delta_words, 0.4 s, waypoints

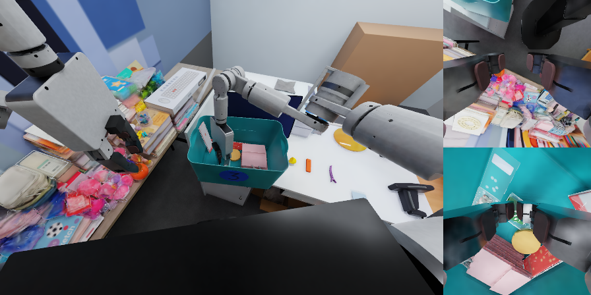R 0 720 397, 1 99 -16, -42 15 89, 22. L -278 396 233, 0 100 0, 10 0 -100, 60. Base. Head -9 54. Camera 741, 0 81 58, 100 0 0

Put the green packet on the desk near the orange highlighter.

R left 21 away 10 tipaway 0 open 1 L right 0 tipaway 0 close 1 E500500
